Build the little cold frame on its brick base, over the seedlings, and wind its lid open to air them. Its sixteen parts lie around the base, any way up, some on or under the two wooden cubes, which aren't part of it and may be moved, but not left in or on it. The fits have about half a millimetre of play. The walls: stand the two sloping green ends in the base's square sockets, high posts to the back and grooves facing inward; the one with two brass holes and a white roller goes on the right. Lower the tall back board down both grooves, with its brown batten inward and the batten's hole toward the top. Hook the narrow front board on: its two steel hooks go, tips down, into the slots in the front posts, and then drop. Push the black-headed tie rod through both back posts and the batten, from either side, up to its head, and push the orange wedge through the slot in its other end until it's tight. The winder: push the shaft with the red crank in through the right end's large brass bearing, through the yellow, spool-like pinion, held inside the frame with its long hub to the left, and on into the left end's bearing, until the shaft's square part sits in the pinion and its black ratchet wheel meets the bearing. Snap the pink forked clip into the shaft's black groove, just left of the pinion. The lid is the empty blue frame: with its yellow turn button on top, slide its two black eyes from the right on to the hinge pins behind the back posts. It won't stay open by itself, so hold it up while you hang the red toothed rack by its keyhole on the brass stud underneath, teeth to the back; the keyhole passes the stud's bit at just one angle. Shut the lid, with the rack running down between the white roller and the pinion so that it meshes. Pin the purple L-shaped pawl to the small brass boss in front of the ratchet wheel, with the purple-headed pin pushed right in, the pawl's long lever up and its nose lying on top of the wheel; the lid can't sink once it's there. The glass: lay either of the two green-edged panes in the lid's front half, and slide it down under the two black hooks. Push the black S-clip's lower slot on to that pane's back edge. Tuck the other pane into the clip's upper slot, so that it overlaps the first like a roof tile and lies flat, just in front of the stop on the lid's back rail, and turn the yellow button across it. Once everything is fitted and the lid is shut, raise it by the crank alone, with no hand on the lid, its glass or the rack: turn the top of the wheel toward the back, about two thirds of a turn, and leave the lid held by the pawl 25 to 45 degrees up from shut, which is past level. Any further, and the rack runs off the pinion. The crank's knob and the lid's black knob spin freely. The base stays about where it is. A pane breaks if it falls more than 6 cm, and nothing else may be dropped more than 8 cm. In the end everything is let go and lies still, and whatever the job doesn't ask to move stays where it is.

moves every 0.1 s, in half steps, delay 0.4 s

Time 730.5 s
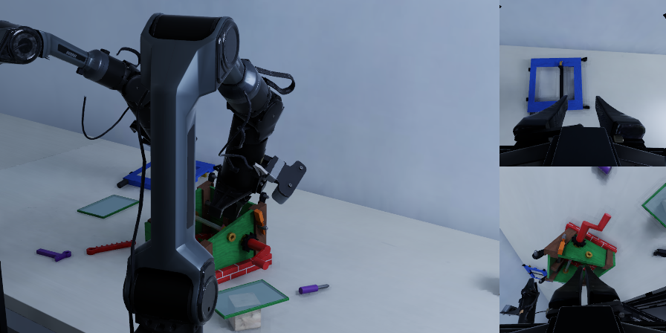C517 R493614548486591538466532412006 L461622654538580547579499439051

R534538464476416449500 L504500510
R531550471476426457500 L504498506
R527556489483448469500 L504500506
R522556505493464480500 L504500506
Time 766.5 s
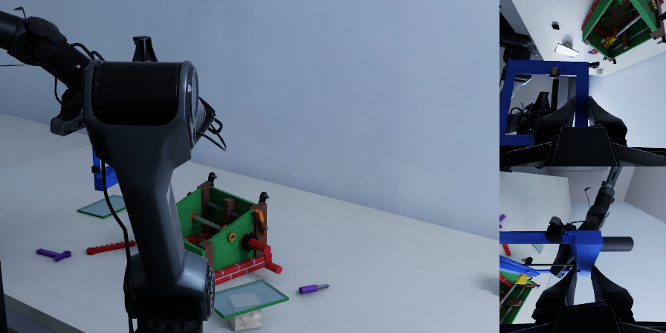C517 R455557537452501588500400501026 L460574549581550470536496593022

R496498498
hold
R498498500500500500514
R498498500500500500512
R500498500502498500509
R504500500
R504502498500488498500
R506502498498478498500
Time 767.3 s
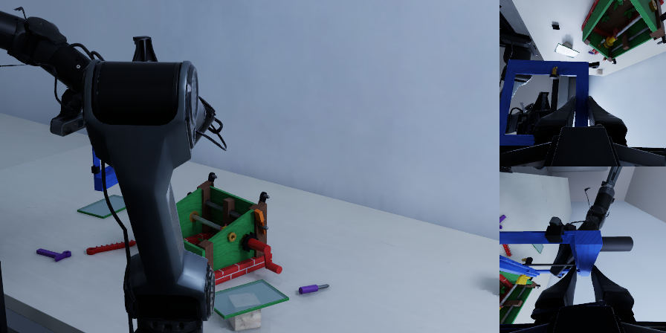C517 R455557537452501588501400501031 L460574548581550470536496593022

R504500496498472498500
R502500496500472498500
R500502496500482498500
R502504498500492498500
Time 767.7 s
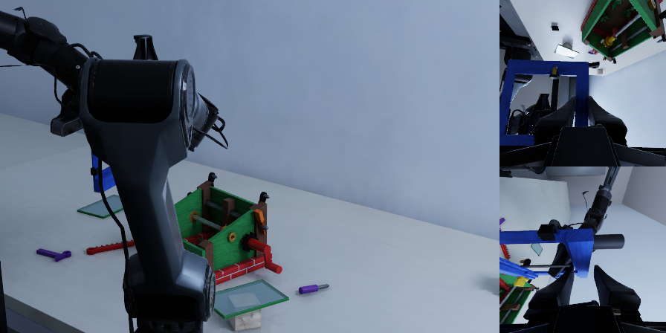C517 R455556537448500585502400501036 L459574548581550470537495593022

R504506502
R506506504
R506506504
R506506504
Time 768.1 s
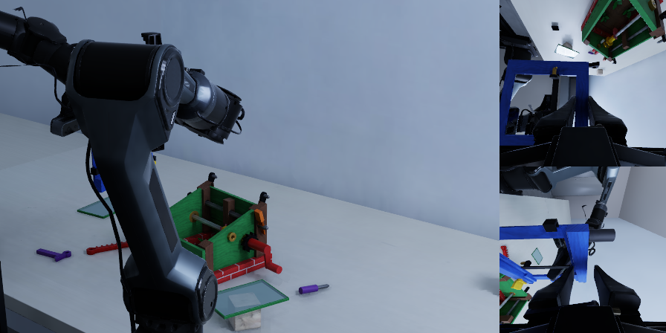C517 R455555536436500577502400501036 L459574548581550470537495593022

R506504504
R506504504
R504502502
hold
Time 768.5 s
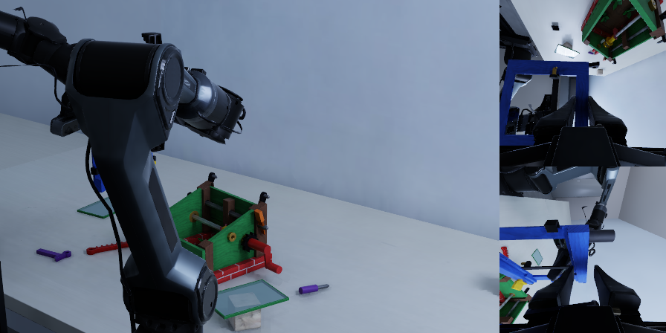C517 R454555536436500576502400501036 L459574548581550470537495593022

hold
hold
R502500500500502498464
R502500500500502500464
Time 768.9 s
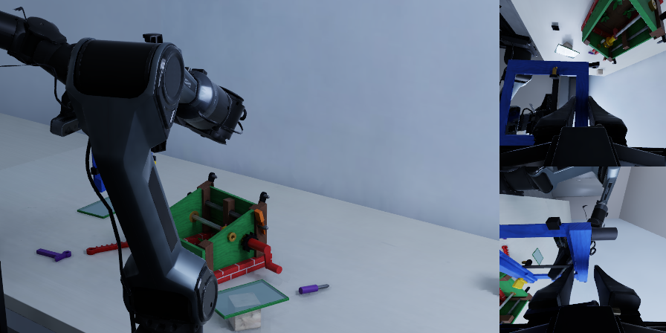C517 R455556536436500577502400501036 L459574548581550470537496593022

R502500500500500500479
R500498500500500500481
R500498500500500500481
R500498500500500500481
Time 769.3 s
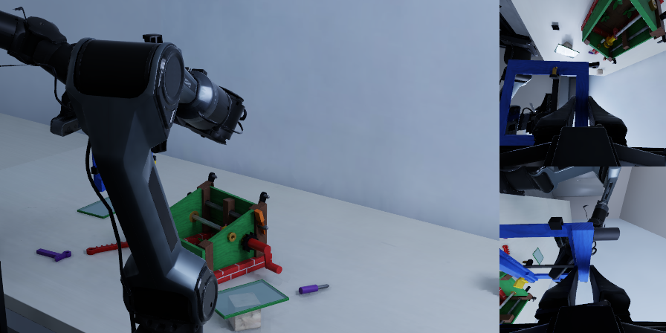C517 R455556536436500577501400502021 L460574548581550470537496593022

L500500500500498500514
L500500502500498500512
L498500502502500500510
L496498500
L486492505
L477486511
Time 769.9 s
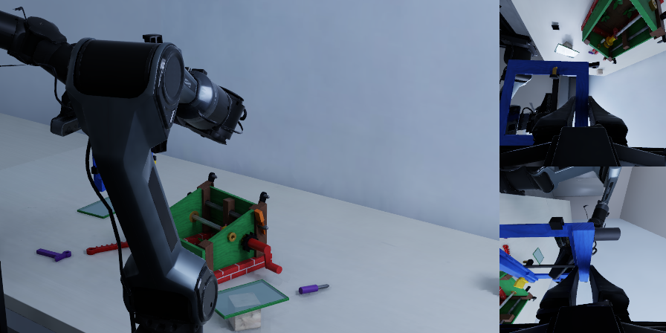C517 R455556536436501577501400502020 L460574548581550470537496593028

L463486520506500502500
L453488530510500502500
R504496508502504498490 L453512554530502509500
R509494516502506496490 L457532572545504514500
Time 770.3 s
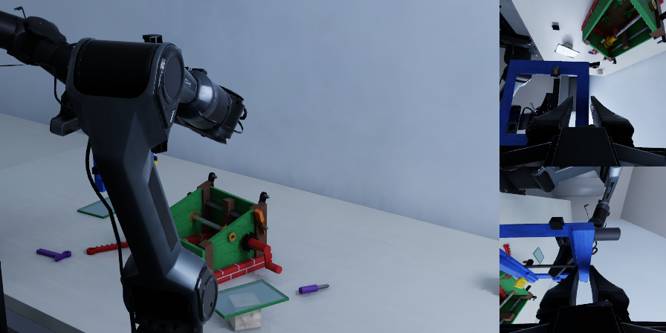C517 R455556536436501577500400502020 L459574549581550471536496593033

R528488545504518490490 L465556602571508521540
R543484568507528486490 L472568625589510524540
R565486599505542480490 L477566641601516527540
R580488620501552474490 L481564653607520527532
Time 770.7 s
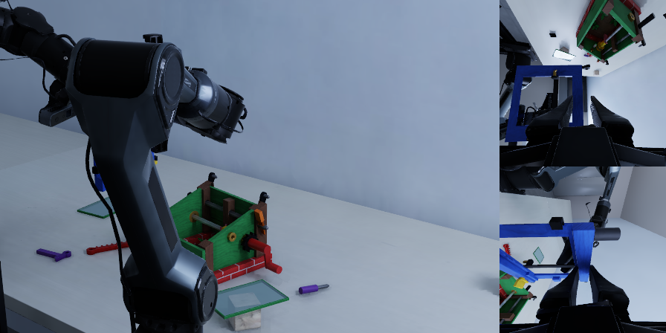C517 R456556537437501578500400502020 L453573555580554475536489593033

R590502630494556464490 L485544655609526527520
R592516631486558457490 L487528654611530529507
R586542620475556445490 L499510650609536527500
R579560610465552434490 L507496647609540525500
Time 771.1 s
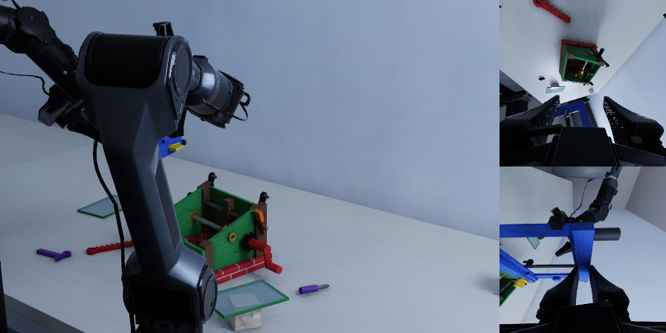C517 R463553548450504587491400499020 L448585573570571498547456576086

R566580589452542426490 L525482645607542519500
R555592573442534419490 L541472644607542513500
R532610544428526424490 L555464645608542507500
R513622523417522434490 L563460641608542503500
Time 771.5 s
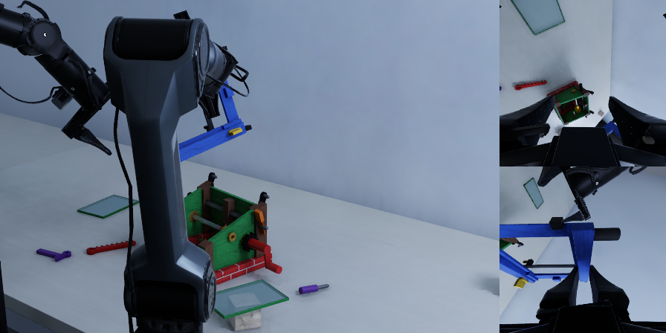C517 R477556570483519597468406513020 L445592596561574529566432532099

R484632491410516452490 L564464617608546505500
R465638468406510461490 L562468593608548511500
R452630452411502474490 L558480551601554519500
R447618445417496482490 L555490521597560527500
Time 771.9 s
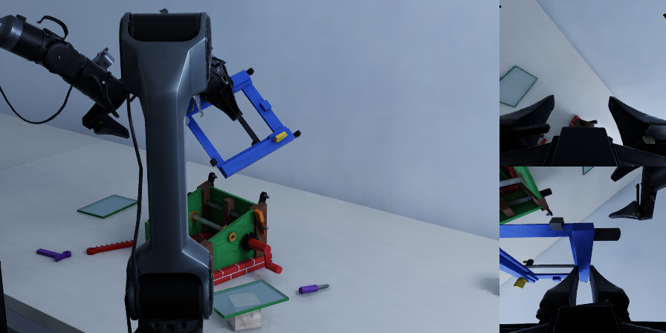C517 R485571583516550585441436549020 L451591620565556551573435478099

R454594454438494489490 L553508485591568530500
R462576464454494492490 L552520460584574534500
R477556479474494493490 L543540438578580534500
R489542487486494495490 L538552424574584534500
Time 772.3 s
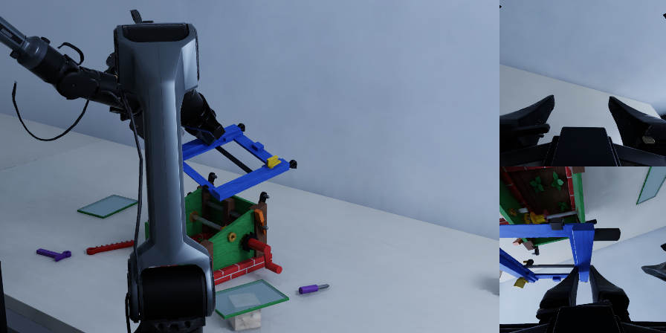C517 R479592580533579551437478574020 L460589635578532554563466430099

R494528492492496496490 L522570409569590531500
R496522494494496496490 L511582400563592529500
R498518494494496496490 L491596393553596527500
R498514494496496496490 L475606389545596524500
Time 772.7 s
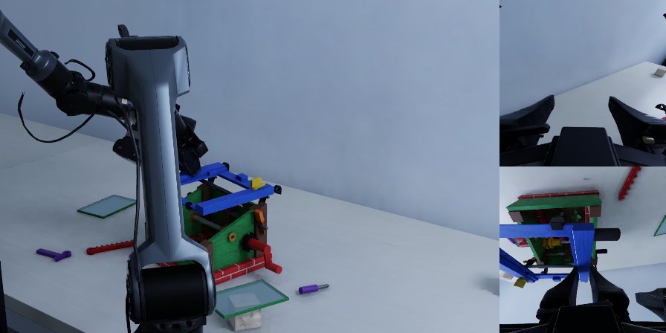C517 R473604576534588533436496576020 L468594630590529531529513405099

R498512494496496496490 L465602400533588520500
R500510496496496496490 L458596410525578517500
R500510496496496496490 L465570436515556513500
R498510496496494496490 L472550457508540508500
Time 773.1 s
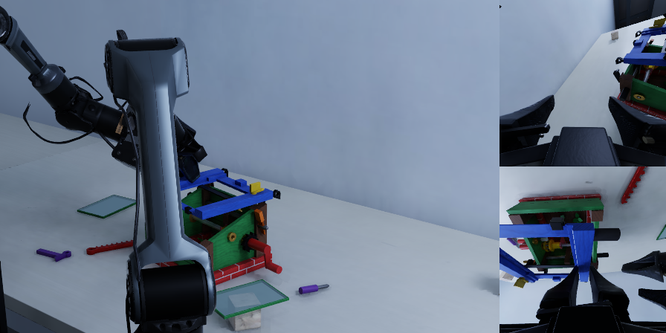C517 R473606575534588532435497576020 L470608614591541494475544414099

R498508496496496496490 L483526479502522504500
R500504498 L490510492500510500500
L494500498
L498498498
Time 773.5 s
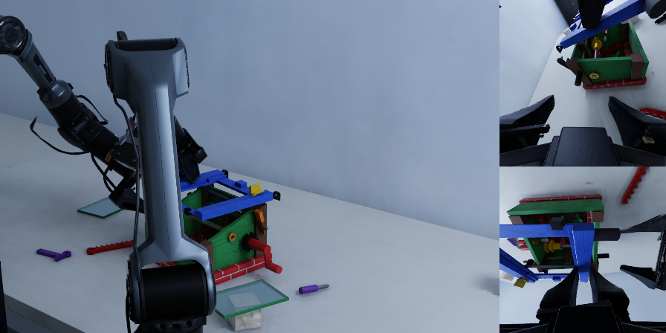C517 R473606575534588532436498577020 L465622601580551467442550436099

hold
L498498498
hold
hold
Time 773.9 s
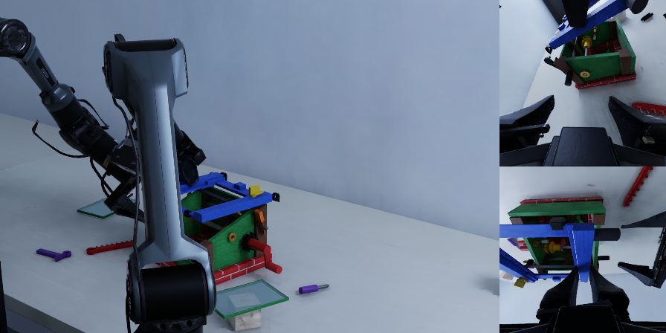C517 R472607575535588531435499576020 L463625599576553462436549441099

hold
hold
hold
R496502504
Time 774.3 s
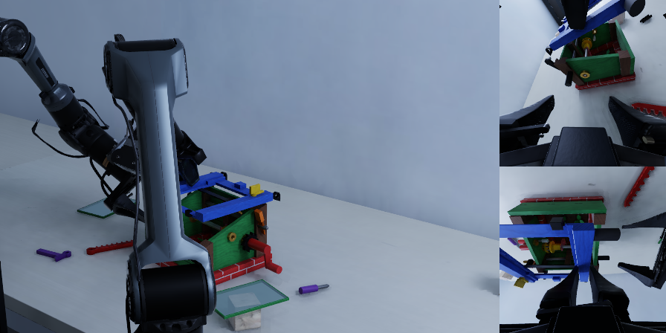C517 R473607575535588531434500575020 L463625598576552461436550441099

R494506506
R492508508
R489506512
R492500510
R494496508
R496494506
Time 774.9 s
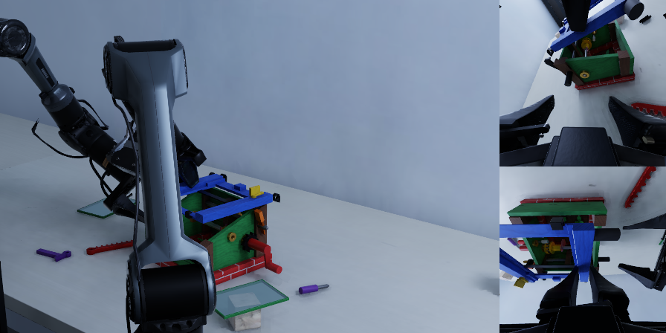C517 R472608575535589530434501575020 L463625598576552461436549441099

R496494506
R498494504
R498494504
R498496504
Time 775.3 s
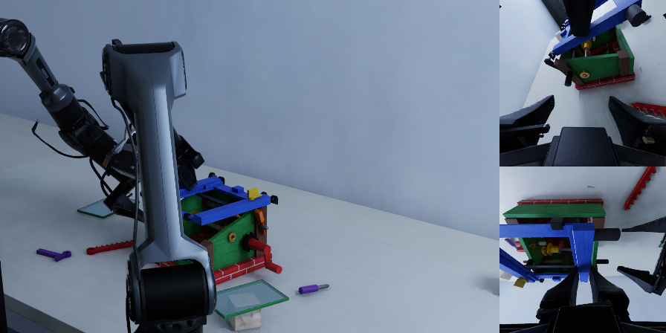C517 R471609575535589530434501575020 L463625598576552461436549441099

R498496502
hold
hold
hold
R500500500
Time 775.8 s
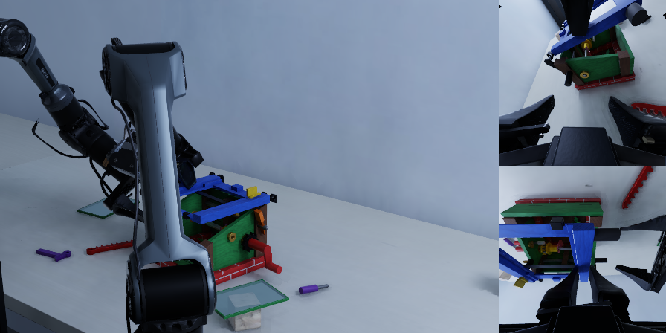C517 R471609576535588531434500575020 L463625598576552461436549441099

R498500502
R496500504
R496500504
R496502502
R496502504
R494502504
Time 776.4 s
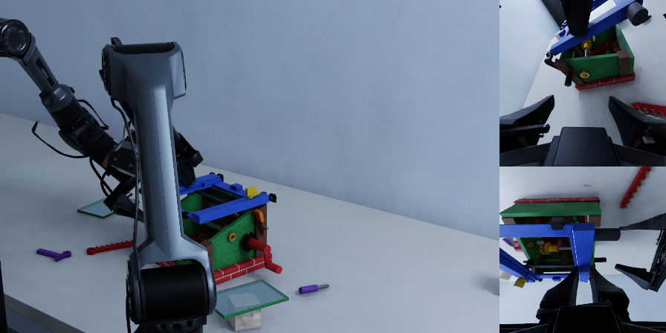C517 R471609576535588531434500575020 L463625598576552461436549441099

R492500506
R494498504
R496498504
R496498502
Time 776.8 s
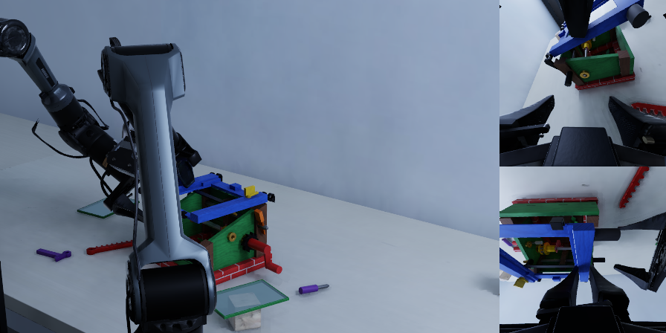C517 R470609577535588531434500575020 L463625598576552461436549441099

R496498502
R496498502
R496498502
R496498502
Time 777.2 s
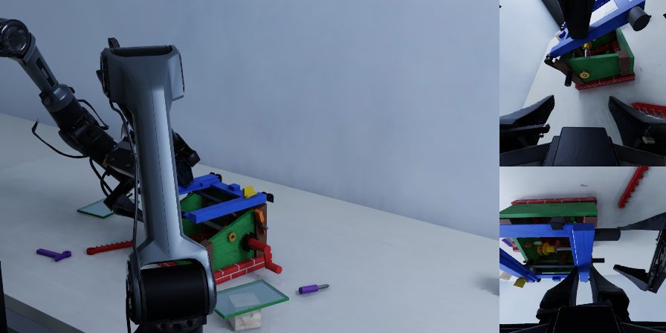C517 R470609578536588531435500576020 L463625598576552461436549441099

R496498502
R494498504502498502490
R492498508
R490498510
R487498511
R488498509
R490498508
R492498508504496502490
R492498508504496502490
R492498508504496502490
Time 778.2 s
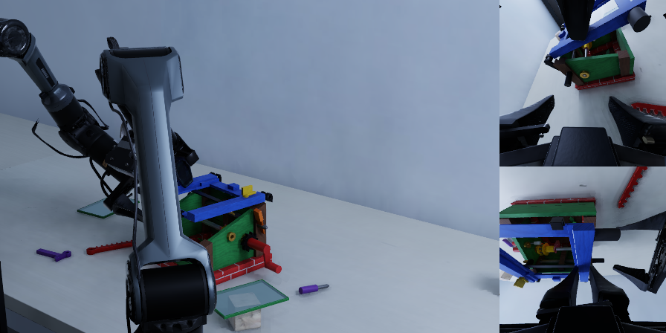C517 R469609578536588530435501576020 L463625598576552461436549441099

R492498508504496502490
R492498508504496502490
R492498508
R498498502504496502490
R502498498504496502490
R504498496
R511496488
R508498492
R506498496500500500490
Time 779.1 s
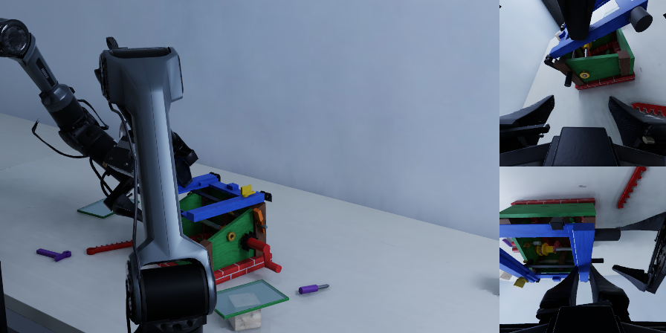C517 R469609578536588530435501576020 L463625598576552461436549441099

R504498498
R500498500
R500498502
R498498502
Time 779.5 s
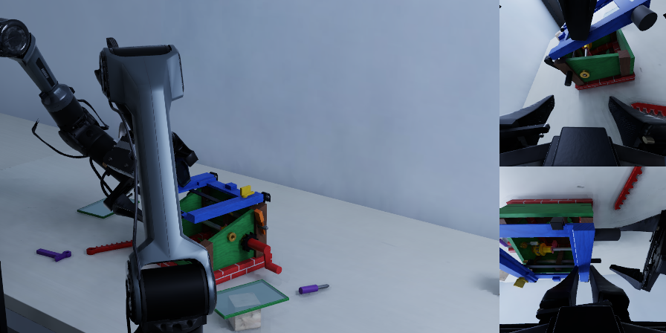C517 R468609578534588533433498574020 L463625598576552461436549441099

R496498504
R494496506
R494496506
R496496504
R496496504
R496496504
R496496504
R496496504
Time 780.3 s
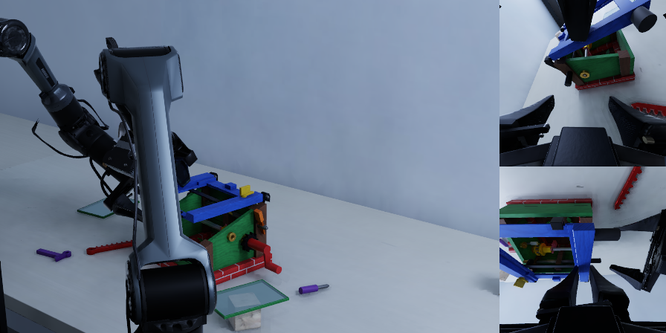C517 R468609579535588532433499575020 L463625598576552461436549441099

R496496502
R496498502
R496498502
R498502500504498496490
R500508500508500492490
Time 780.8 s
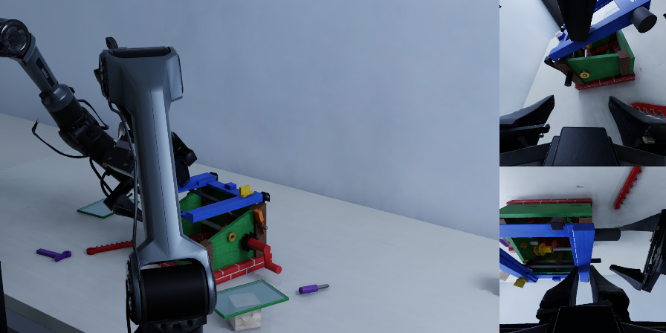C517 R468609579535588532434499575020 L463625598576552461436549441099

R502516498513502483490
R506524496519504477490
R508526496521504473490
R508526496523504473490
R510522496519504477490
R510518496517504481490
